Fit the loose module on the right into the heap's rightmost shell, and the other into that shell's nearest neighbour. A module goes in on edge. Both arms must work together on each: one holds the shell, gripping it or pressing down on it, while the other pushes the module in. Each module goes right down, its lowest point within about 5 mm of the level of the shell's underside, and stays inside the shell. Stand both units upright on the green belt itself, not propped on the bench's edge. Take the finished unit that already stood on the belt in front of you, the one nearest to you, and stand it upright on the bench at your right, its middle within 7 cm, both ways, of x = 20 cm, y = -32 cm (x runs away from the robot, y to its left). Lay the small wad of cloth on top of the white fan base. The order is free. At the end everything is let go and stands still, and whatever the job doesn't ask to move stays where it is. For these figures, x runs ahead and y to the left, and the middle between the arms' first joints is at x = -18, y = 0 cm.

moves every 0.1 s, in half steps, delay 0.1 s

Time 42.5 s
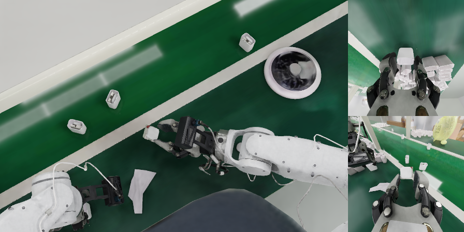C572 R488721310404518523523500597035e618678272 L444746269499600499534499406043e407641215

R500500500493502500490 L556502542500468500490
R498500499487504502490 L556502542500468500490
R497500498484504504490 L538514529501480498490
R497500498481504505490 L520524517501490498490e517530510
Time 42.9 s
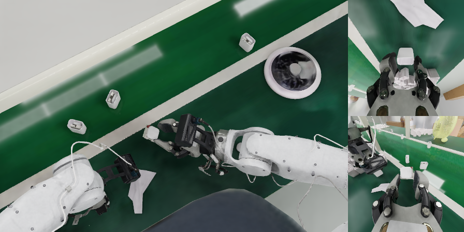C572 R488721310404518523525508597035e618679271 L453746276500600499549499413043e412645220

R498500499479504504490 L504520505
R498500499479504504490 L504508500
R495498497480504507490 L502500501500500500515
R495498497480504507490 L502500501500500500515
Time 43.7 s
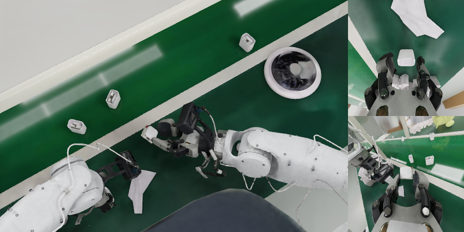C572 R487720310405518523529538588035e617680270 L454750277512599507551500414057e409648215

R497500498478504506490 L497510494518498469500
R498500496478504506490 L497510494516498468500
R497500498481504505490 L499510495516500468500
R497500498481504505490 L494512494518498469500
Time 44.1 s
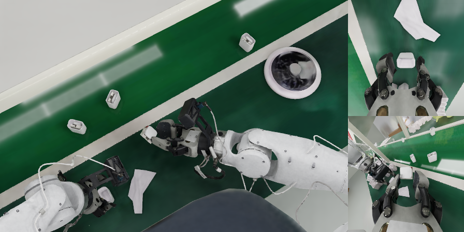C572 R486720309405518524530552580035e617681269 L455751277535592520551500414057e404651204

R497498498479504504490 L492512493518498469500e491526448
R497500498479502504490 L493512491516500468500
R495498497480504507490 L494514494516498468500
R497500498478504506490 L493514496516498468500
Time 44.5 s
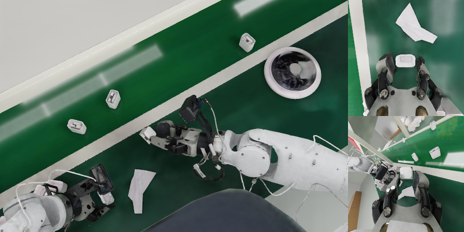C572 R486719309404518523529564571035e617682268 L454753277555577532551500414057e403655197

R497502498479504504490 L494510494508498482500
R498500499481504505490 L493508496
R497500498479504504490 L500500500500500500473
R495500497479504504490 L500500500500500500473
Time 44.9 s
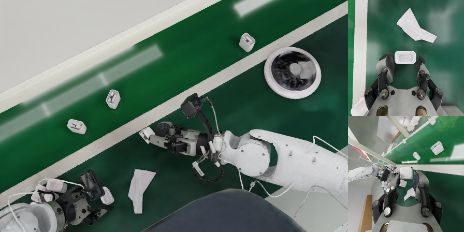C572 R485719309405518523529576558035e616683267 L454754276560571535551499414047e403657195

R495498497481504505490 L500500500500500500482
R496498495478504506490 L500500500500500500485
R495498497478504506490e495512485 L500480504503500502485
R495498497481504505490e493514484 L499460509507500504485
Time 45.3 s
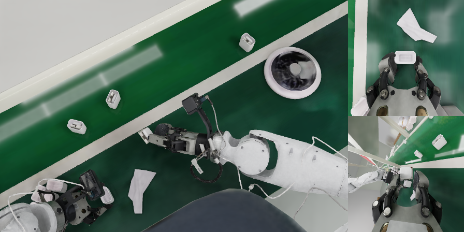C572 R484718309405518523527585545035e616684265 L454752276560572536551501414046e402656193

R495500497481504505490 L498452524521500512490
R493500496478504506490 L498458536531500518490
R493500496478504506490 L501464533534502517490
R493500496479504504490 L500468535534502517490
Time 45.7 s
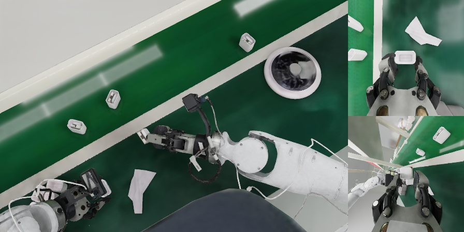C572 R483718308404518523525591532035e615686264 L453745282552570549550522416046e401654190

R493500496479504504490 L500470535533500519490
R491498495481504505490 L503472534531500518490e502512485
R491500495481504505490 L501472533531500518490e504514486
R490500494478502506490 L499472534532500516490
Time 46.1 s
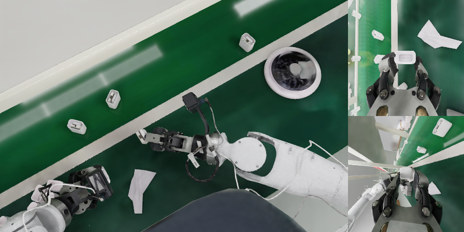C572 R482718308405518524523596518035e613688262 L452739290542563566545549425046e401655188

R487498495478502506490 L501472533532500516490
R486500496479504504490 L501474533533500519490
R484498495481504505490 L504476533533502519490
R481496493480504507490 L502476532531502518490
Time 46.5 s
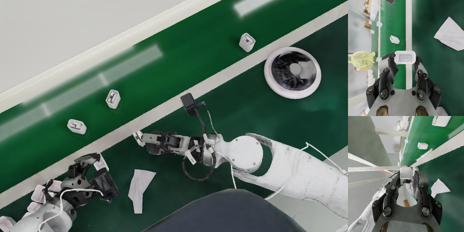C572 R479718306405519523519598500035e611691260 L451732299534548581535574442046e402657189

R476498490480504507490 L499476534531500518490
R469498489481504505490 L499476534531500518490
R468498488484504504490 L501480531528500516490
R468498488486502504490 L499484525524500514490
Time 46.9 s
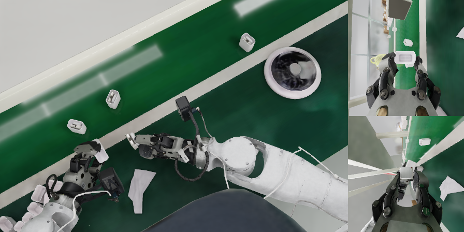C572 R475717305405518524516598488035e608693259 L451727305529534589525587458046e403659191

R474500489489500503490 L501488519518500513490
R485500494 L499496509509500508490
R487500495495500501490e486510487 L501496510509500505490
R485500494e484512488 L498494511510500506490
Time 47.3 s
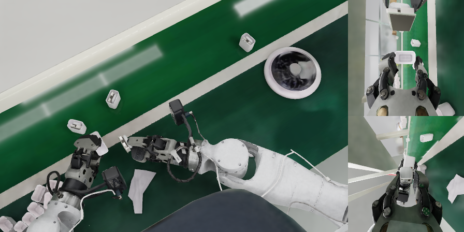C572 R471717303404519523515597483035e604695257 L451724308527527593519593468046e404661193

R487500495495502501490 L501494510510500506490
R489502496 L499494509509500505490
R487502495495502501490 L501496510509500505490
R486502492495500501490 L498494511510500506490e508514502
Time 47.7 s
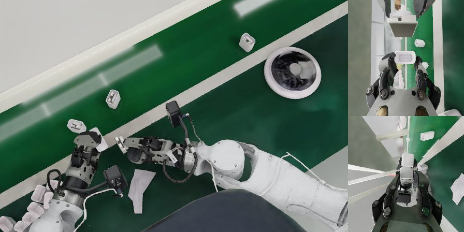C572 R469717303405518524514597480035e602697256 L451722311526521594516595475046e405662194

R490500494 L500498507507500504490
R495500497
R497500498
R497500498
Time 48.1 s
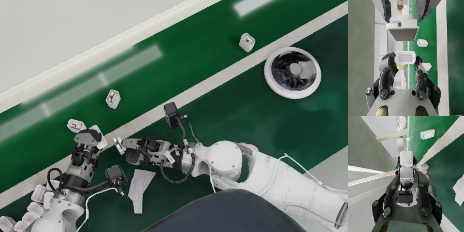C572 R468717302405518523513597478035e601698256 L451722312525519595514596477046e406664194

R497500498
R497500498
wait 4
R495500497
R489500496
R487500495
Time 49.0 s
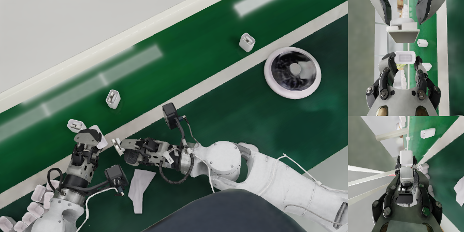C572 R466717301404518523513597478035e600698255 L451722312525519595514596477046e406664194

R489500496499502502490
R489500496
R487500495
R486500496
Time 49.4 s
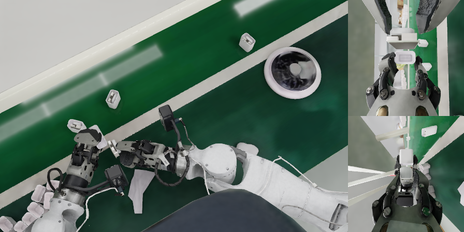C572 R464717300404518523513597477035e598699255 L451722312525519595514596477046e406664194

R488500497
R489500496
R489500496
R489500496
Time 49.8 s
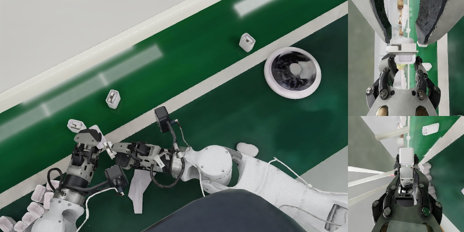C572 R462717299404518523513597477035e596700255 L451722312525519595514596477046e406664194

R489500496501500503490
R490500497
R491502499
R489500503
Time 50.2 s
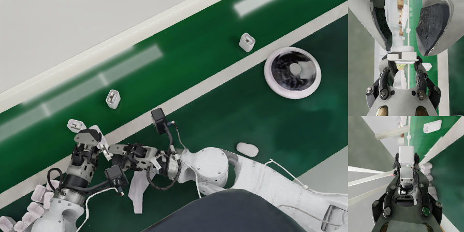C572 R460718299404517523511597477035e594701255 L451722312525519595514596477046e406664194

R491500507
R492502509
R493504512
R493504512
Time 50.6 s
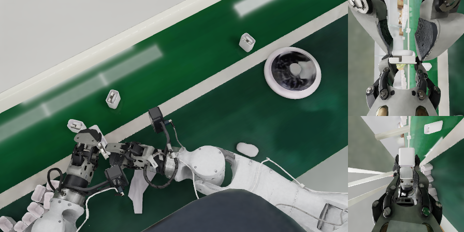C572 R458718300404517523512597477035e592701256 L451722312525519595514596477046e406664194

R493502512
R493502512
R493502512
R493502512
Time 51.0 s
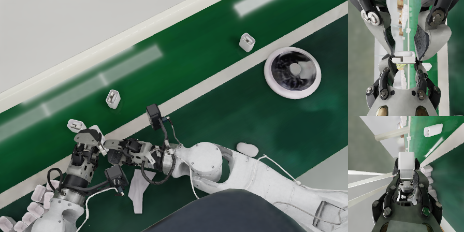C572 R457719303404517523512597477035e590701257 L451722312525519595514596477046e406664194

R495500509
R498502503500500500514
R500504500500500500509
R503502495500500500506
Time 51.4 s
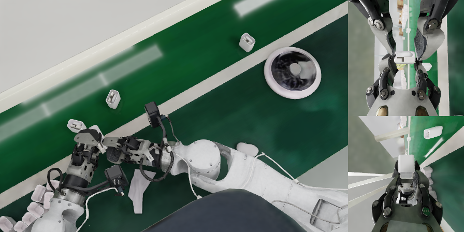C572 R456719303404517523512597477044e590701257 L451722312525519595514596477046e406664194

R506498490
R510498487
R510500487
R510500487e507502483
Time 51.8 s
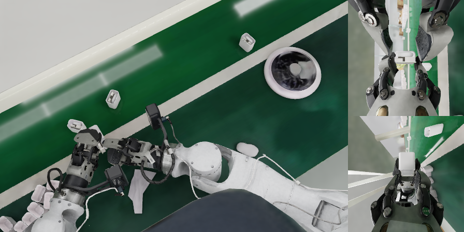C572 R457718302404517523511597477043e591701256 L451722312525519595514596477046e406664194

R510500487e507502483
R511498490
R507500495
R502506497501502498492
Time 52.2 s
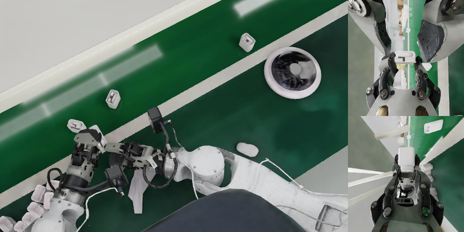C572 R458718299404517523512597478042e592701254 L451722312525519595514596477046e406664194

R499510497501502498492
R496512491500500500494
R496514491
R494514490
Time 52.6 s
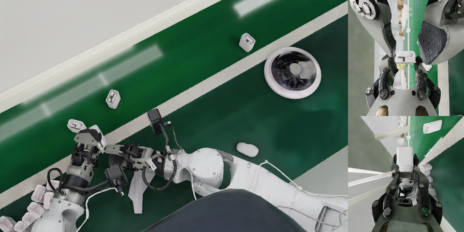C572 R457720299404517524511597478035e591702254 L451722312525519595514596477046e406664194

R497510494
R497506501
R498504508
R494504510
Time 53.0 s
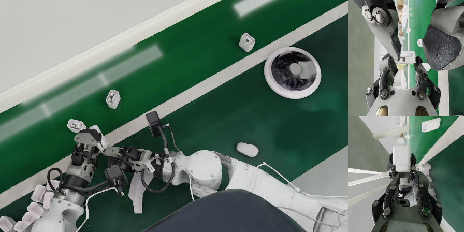C572 R457721298404517523512597478035e590702254 L451722312525519595514596477046e406664194

R493502512
R492502514
R495502513
R495504513
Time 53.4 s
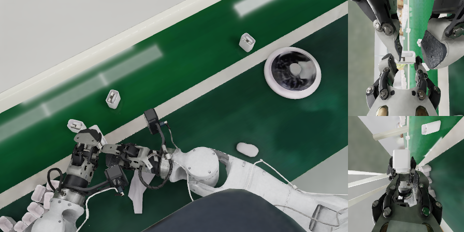C572 R455722301404517523512597478035e588702255 L451722312525519595514596477046e406664194

R495504513
R494502515
R492502514
R494502515
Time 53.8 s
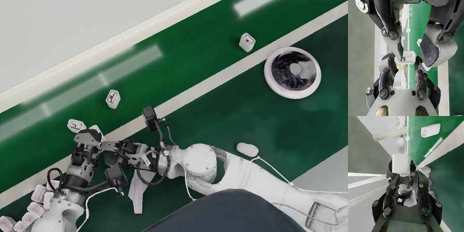C572 R454723303404517523512597478035e587702256 L451722312525519595514596477046e406664194

R495502513
R495502513
R494502515
R497502512
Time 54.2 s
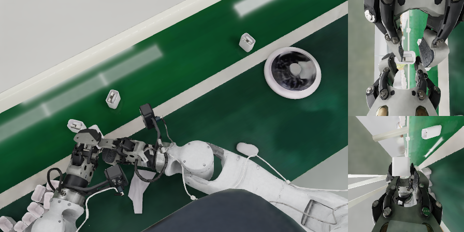C572 R452723304404517522512597478035e585702257 L450722312525519595514596478046e406664194

R500500500500500500500 L504500498
R500500500 L506500497
L506500497
L505500499
L504500498
L504500498
R519496495 L504500498
R538492487 L504500500
